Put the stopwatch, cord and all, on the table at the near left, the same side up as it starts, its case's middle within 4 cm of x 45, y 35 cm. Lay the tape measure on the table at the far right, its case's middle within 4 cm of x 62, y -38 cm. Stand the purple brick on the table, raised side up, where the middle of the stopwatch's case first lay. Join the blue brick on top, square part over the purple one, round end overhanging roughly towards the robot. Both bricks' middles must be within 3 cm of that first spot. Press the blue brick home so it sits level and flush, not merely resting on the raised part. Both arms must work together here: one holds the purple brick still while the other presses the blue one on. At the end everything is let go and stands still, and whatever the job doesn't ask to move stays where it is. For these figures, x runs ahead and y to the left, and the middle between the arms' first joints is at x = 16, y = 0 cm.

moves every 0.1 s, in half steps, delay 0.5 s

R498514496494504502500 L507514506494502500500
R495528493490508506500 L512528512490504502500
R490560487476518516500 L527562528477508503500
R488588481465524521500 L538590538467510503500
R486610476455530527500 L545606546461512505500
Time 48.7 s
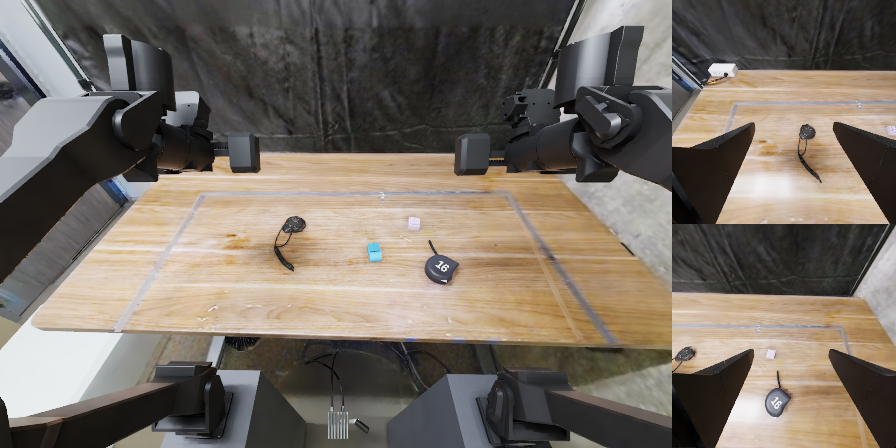C546 R575563355502567575600499498087 L453568361500562578600500499086

R485616474453534528500 L548610547461512505500
R484620472452538524500 L549614549459512506500
R482620473453540517500 L549614549457512507500
R485618474455542512500 L549612549459512506500
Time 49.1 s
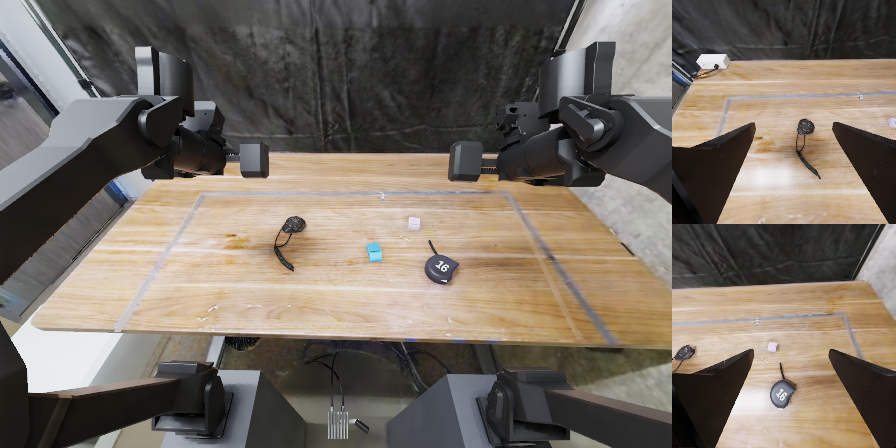C546 R574571353503575566599505489087 L456578364503571571600501495086

R487614473456542510500 L547610550460510508500
R488594477462536507500 L541594541466508508500
R487578479467530505500 L534578536473508507500
R491550489480518504500 L523552523480506504500
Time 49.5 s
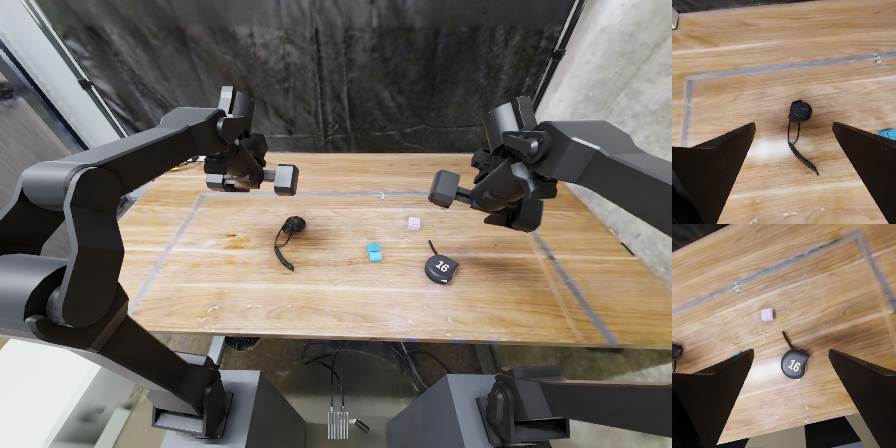C546 R572598348502594534590513459087 L467604373504590544599502486086

R495530493488512503500 L513530516488504503500
R497512499496506502500 L507512506
R498504501 L502502504
hold
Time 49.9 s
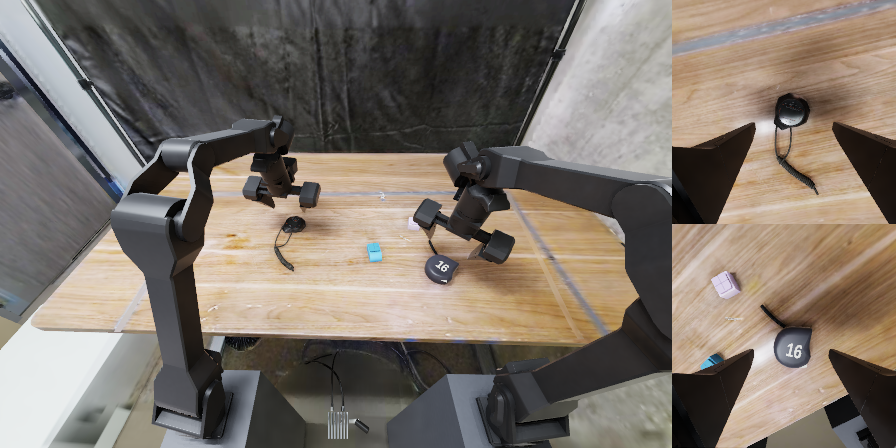C546 R570619344503600507576502435087 L475625379502598520598503479086

hold
hold
R502514495 L498508501
R504528494 L491520499
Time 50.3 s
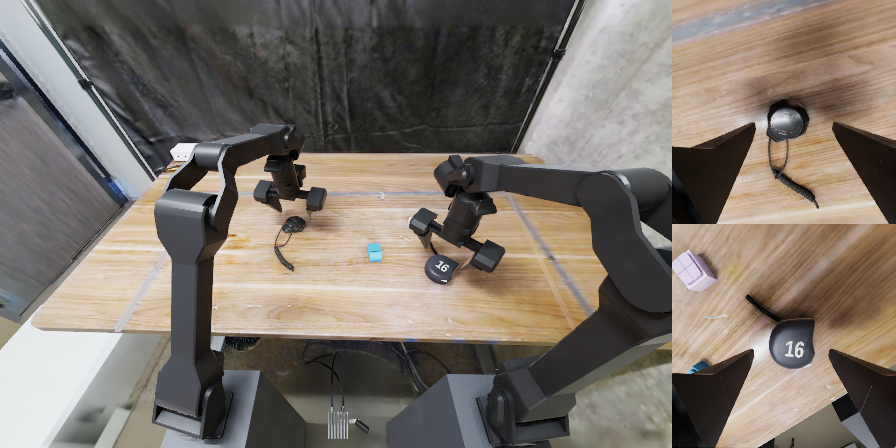C546 R570623343502600502572500430087 L477629381500599514597503477086

R503542497 L493536499
R503550501 L496548502
R501542502 L499538503
R501532502 L501526502
R499514503500498500471 L500512500500498500464
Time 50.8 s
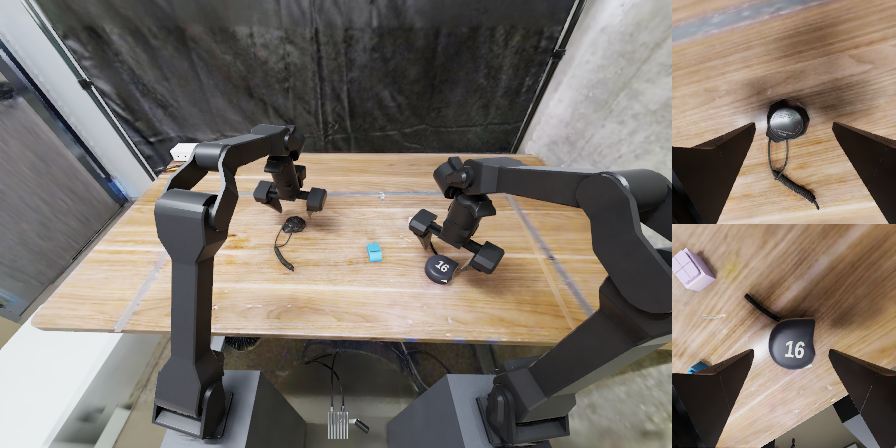C546 R570624342502600502572500430087 L476630381500599515597503477086

R500506500500498500471 L500504500500498500464
R501500502500500500485 L500502500500500500477
R500500500500500500492 L501500502500500500490
R499498503500500500492 L500498500500500500490
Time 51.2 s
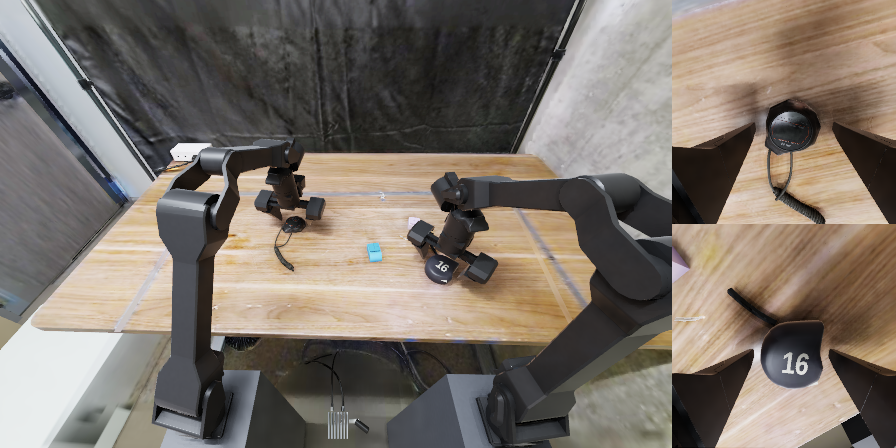C546 R571633342502600502572500430087 L475638381500599515597503477086

R500500500500500500492 L500500500500500500490
hold
hold
hold
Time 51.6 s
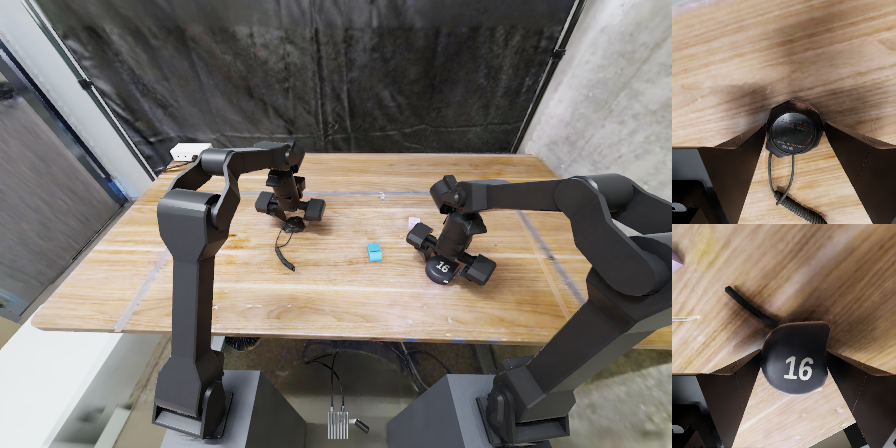C546 R571634342502600502572500431066 L475639381500599515597503477061

hold
R501484502 L499480498
R503470501 L499460498
R523456523500506500490 L477446481499490498490
R540452540500514500490 L457442464499482498490
R567470567502522499490 L419470436500466500490
R582490583502526499490 L398496417500456500490
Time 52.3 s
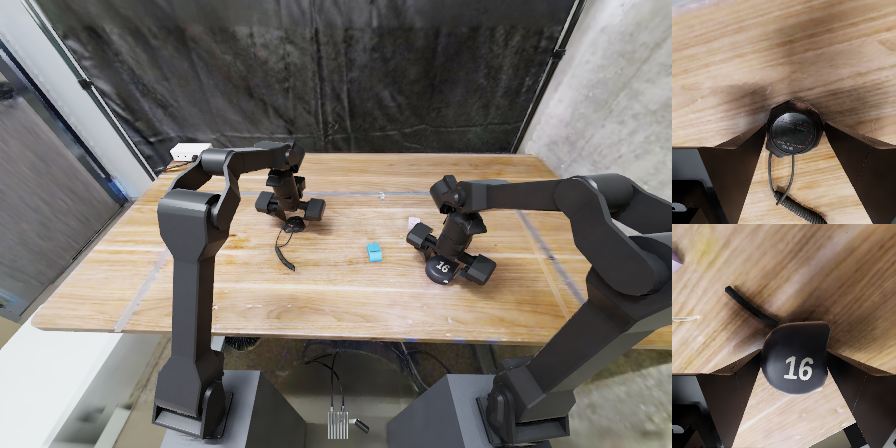C546 R570634342502600502572499431066 L475638381500599515597503477061

R595500593502526499490 L388510408500450500490
R595500593502524499490 L386510409500446500490
R591502590500522500490 L386508409500442500490
R589500589500518500490 L386508409499440498490
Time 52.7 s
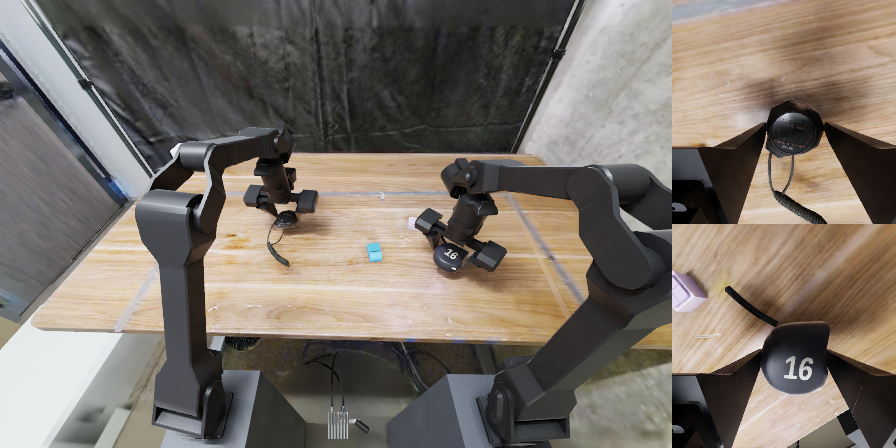C546 R578626349502600501566499425066 L467628374499599514599503488061

R577498576502514499490 L399506419500446500490
R565498562503512501490 L414506429500452500490
R541498541501508502490 L443504452500466500490
R527498528500506500490 L464502470500478500490
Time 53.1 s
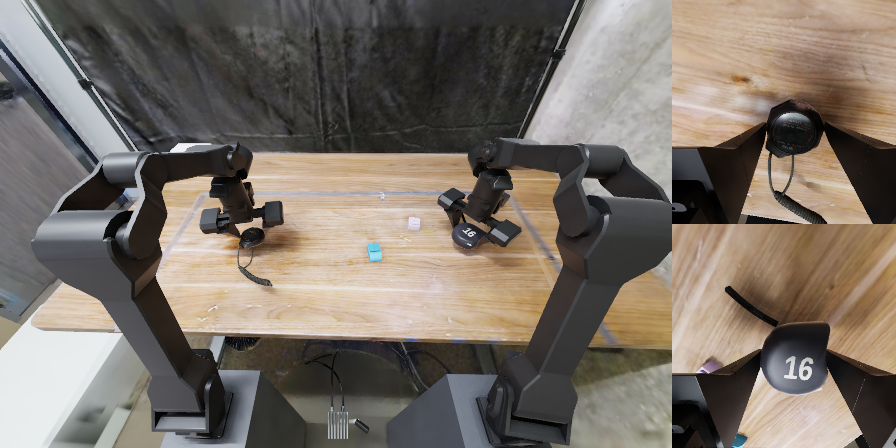C546 R598627367503600501552499415066 L444629355493599513597503526061

R512498512 L485500489500492500490
R504498505 L494500496
hold
hold
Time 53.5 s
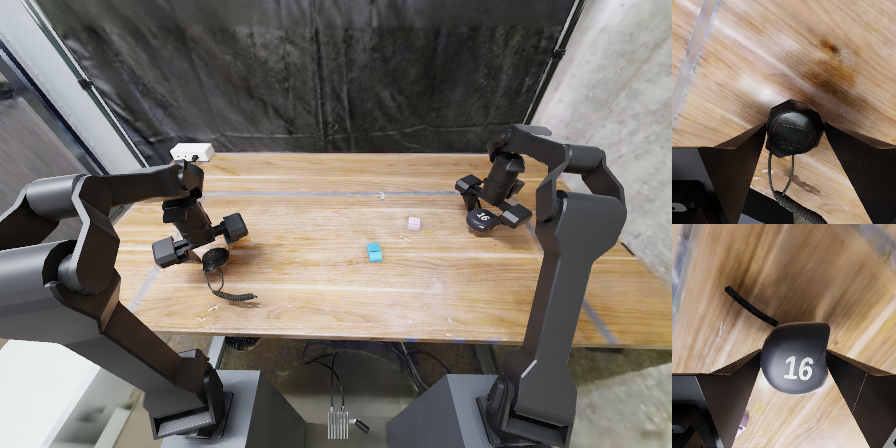C546 R611627380503600501544499410066 L427630341489599509583504556061

hold
hold
R501510502 L501514502
R500522500 L501530502
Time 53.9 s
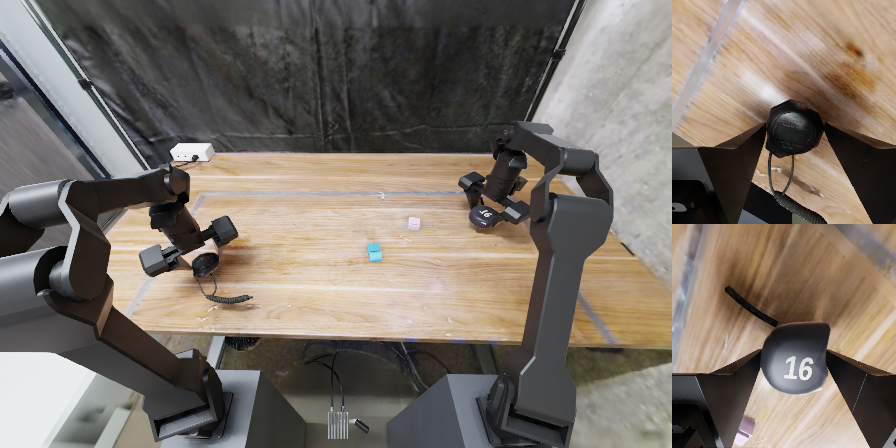C546 R612628381503600500544499410066 L425630339489599509580504559061

R500530500 L500538500
R500528500 L500536500
R500522500 L500528500
R498518501 L500522500
R500506500500500500514 L500508500502500499514
